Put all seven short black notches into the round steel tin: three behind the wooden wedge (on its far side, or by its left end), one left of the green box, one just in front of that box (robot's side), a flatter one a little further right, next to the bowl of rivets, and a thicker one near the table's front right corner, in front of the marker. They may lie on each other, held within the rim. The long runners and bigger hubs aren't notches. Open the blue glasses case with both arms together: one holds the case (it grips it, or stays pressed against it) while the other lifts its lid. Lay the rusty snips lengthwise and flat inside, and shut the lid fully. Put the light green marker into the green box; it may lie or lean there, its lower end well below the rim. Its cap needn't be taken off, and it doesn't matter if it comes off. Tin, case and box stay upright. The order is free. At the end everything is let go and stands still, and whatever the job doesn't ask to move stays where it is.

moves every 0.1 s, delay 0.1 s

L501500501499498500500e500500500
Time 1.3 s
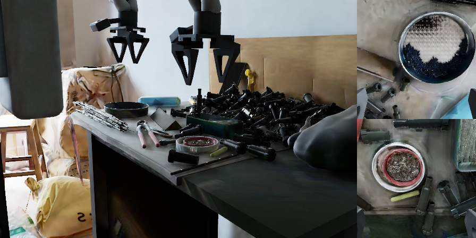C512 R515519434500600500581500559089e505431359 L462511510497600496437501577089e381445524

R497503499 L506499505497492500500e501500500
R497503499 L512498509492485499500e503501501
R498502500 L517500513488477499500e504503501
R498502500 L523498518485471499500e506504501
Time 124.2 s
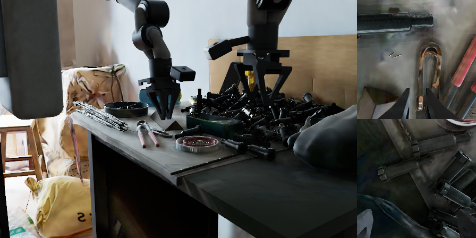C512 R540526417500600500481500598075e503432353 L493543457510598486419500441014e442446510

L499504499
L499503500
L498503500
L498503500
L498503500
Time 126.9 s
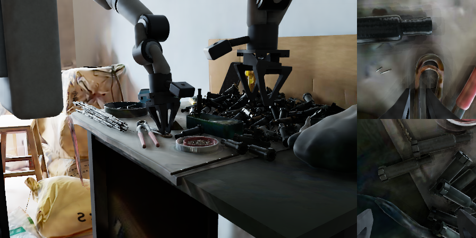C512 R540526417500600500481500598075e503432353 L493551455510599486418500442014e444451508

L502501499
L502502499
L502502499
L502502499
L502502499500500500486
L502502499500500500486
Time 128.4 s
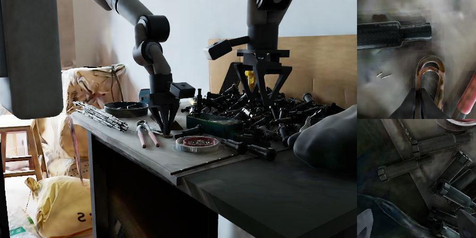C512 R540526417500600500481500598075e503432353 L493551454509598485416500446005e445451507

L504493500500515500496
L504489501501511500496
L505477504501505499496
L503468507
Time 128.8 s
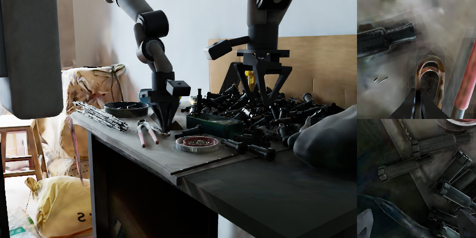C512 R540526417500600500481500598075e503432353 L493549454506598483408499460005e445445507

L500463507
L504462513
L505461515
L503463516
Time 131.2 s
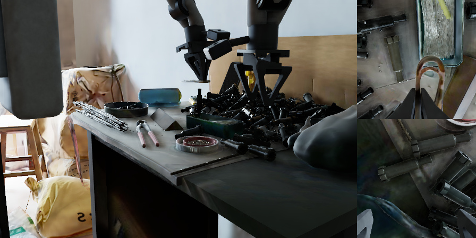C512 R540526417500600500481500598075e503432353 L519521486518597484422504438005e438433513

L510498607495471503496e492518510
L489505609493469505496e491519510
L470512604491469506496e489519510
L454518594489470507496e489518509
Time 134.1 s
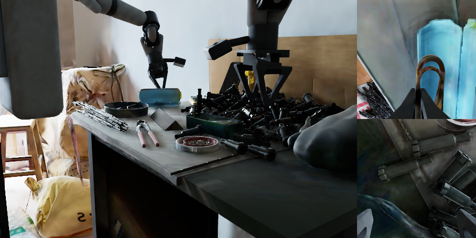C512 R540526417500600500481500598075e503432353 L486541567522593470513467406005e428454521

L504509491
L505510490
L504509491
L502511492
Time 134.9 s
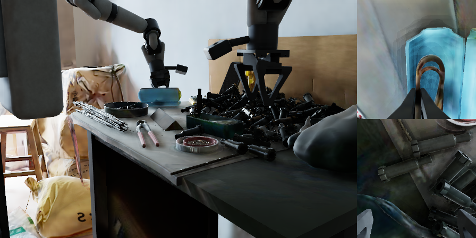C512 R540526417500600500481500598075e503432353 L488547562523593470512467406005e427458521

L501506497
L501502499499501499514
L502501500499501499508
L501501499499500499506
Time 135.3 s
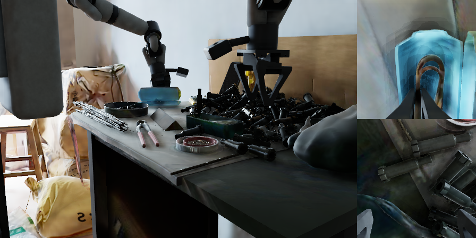C512 R540526417500600500481500598075e503432353 L488549561522593469512466407009e428459520

L501502499
L500502499
L500502499
L499495501501500500500
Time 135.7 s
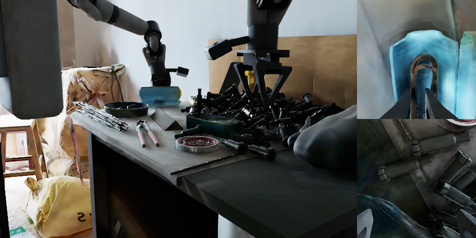C512 R540526417500600500481500598075e503432353 L489549561523592469512466407013e428459520

L498488504503500500500
L496483506504500501500
L491482509505500502500
L489476508505500502500
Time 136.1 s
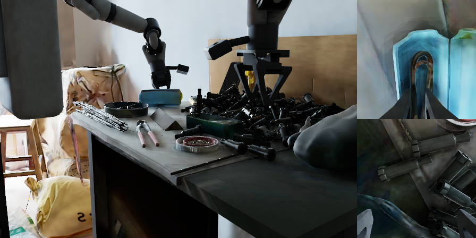C512 R540526417500600500481500598075e503432353 L488546561523593471511468406013e424457522

L489471507506500502500
L484468507507499502500
L481468505507499502500
L485481505505500502500
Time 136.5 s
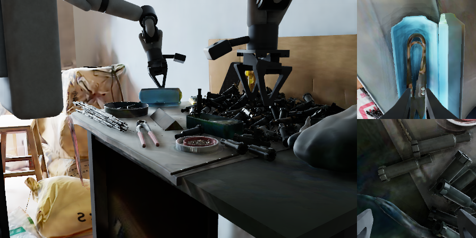C512 R540526417500600500481500598075e503432353 L485536561522595478511475404013e416452524

L492493505
L496499501
L498500500
L498500500
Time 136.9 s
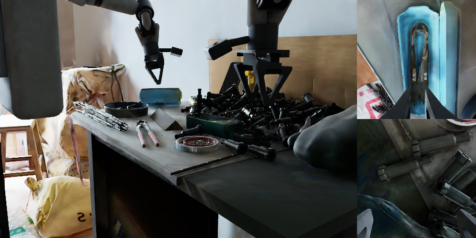C512 R540526417500600500481500598075e503432353 L483532563522596481511478403013e412449525

hold
hold
hold
hold
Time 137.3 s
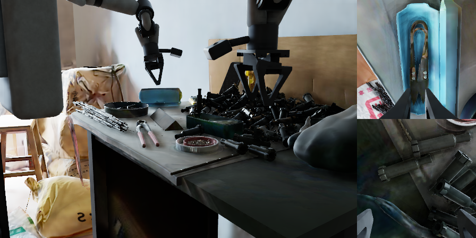C512 R540526417500600500481500598075e503432353 L482532563521596481511478403013e412449525

hold
hold
hold
L500499494500499500487
L501499488501499500487
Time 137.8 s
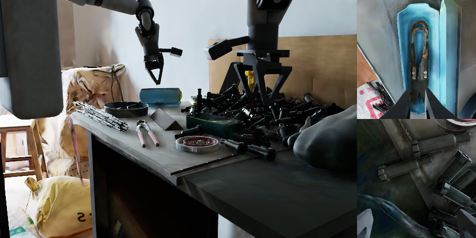C512 R540526417500600500481500598075e503432353 L482532562521596482512479403007e412449525

L502499484
L500500486
L497501492500499501500
L499501491
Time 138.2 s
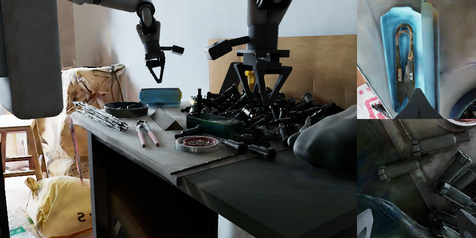C512 R540526417500600500481500598075e503432353 L483530557521596483512481403000e410449526

L501501488501498500500
L501503485
L502502487
L501499492501498499500
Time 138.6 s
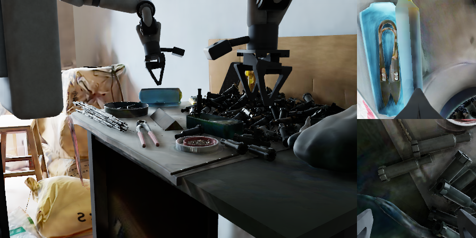C512 R540526417500600500481500598075e503432353 L483532551519597484512482402000e409450526

L502503494
L502509494
L502512493
L504509493
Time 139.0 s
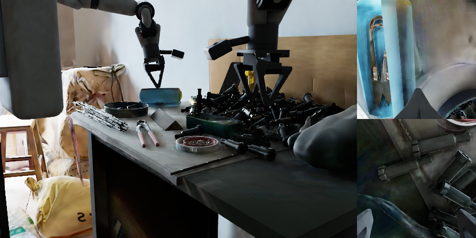C512 R540526417500600500481500598075e503432353 L482535548518597487515484402000e407453526

L504507499
L505508504
L505505509
L501502512
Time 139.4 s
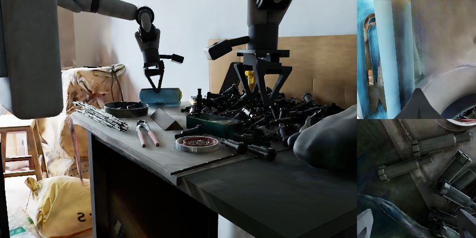C512 R540526417500600500481500598075e503432353 L482538549518597487514484402000e408454525

L502499511
L502500511
L504499513
L503500511
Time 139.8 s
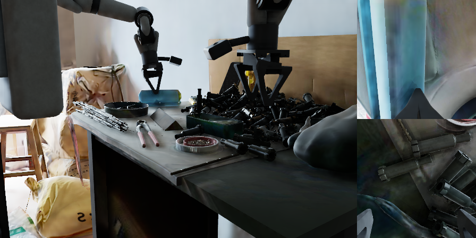C512 R540526417500600500481500598075e503432353 L481539554519597486515483403000e409454525

L503503509
L503507508
L502507506
L502508504
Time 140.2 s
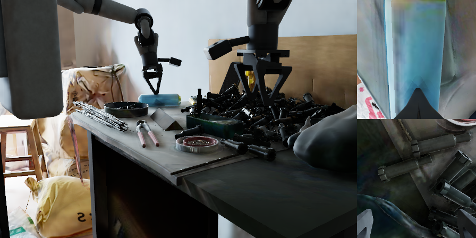C512 R540526417500600500481500598075e503432353 L480541558519597487516484403000e410454525

L503510504
L502509503
L501495499
L500481496
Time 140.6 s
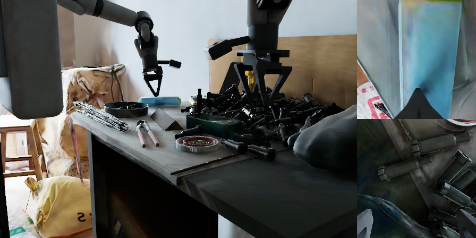C512 R540526417500600500481500598075e503432353 L481543561520597487515484402000e411454525

L498473490498508499500
L493468493500513500500
L493466491500517499500
L494467487500518499500
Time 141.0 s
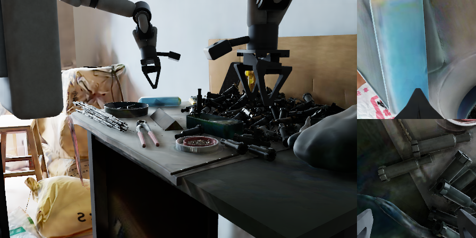C512 R540526417500600500481500598075e503432353 L479532555517597482499482402000e407446526

L493468486500518500500
L493468486500519499500
L493469486501519499500
L493469486501518499500
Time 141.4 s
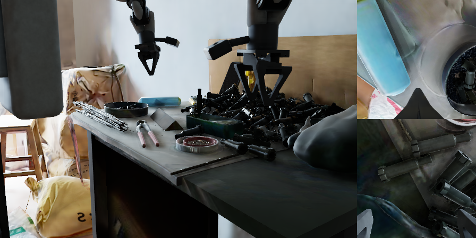C512 R540526417500600500481500598075e503432353 L477522549512597478476482405000e402437525

L496481492500511499500
L498492499500503500500
hold
L498501498
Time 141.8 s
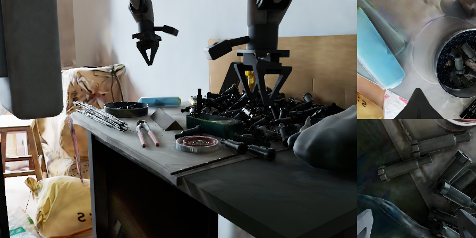C512 R540526417500600500481500598075e503432353 L476514546511597478463483408000e398432524

L499502498
L499502499
hold
hold
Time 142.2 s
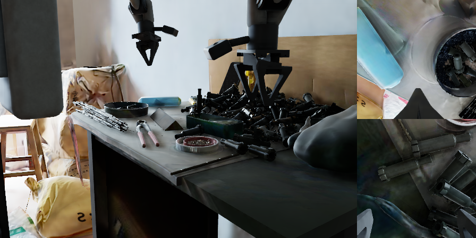C512 R540526417500600500481500598075e503432353 L476515546510597478463483409000e398432524

L500500500499500500540
L500500500500500500540
L501500500500500500540
L501499500500500499524
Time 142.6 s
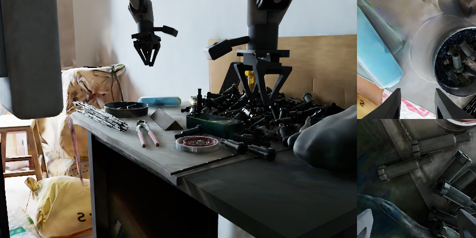C512 R540526417500600500481500598075e503432353 L475515546510597477464482409036e398432524

L501499500500500499511
hold
hold
hold
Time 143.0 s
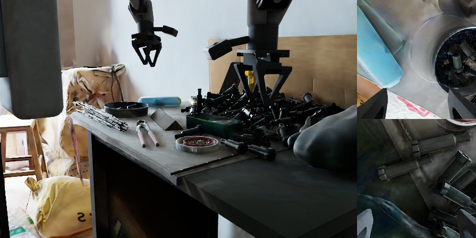C512 R540526417500600500481500598075e503432353 L475515546510597477463482409053e398432524

hold
hold
hold
hold
hold
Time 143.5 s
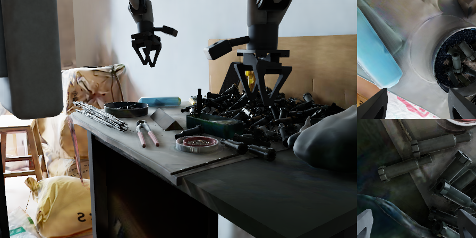C512 R540526417500600500481500598075e503432353 L475515546510597477464482409053e398432524

hold
hold
hold
hold
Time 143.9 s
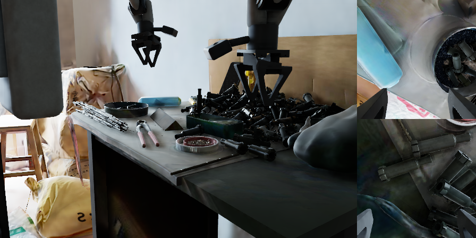C512 R540526417500600500481500598075e503432353 L475515546510597477464482409053e398432524

hold
hold
hold
hold
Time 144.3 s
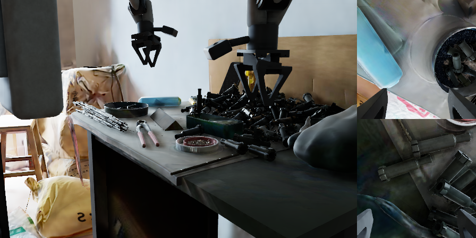C512 R540526417500600500481500598075e503432353 L475515546510597477464482409053e398432524

done
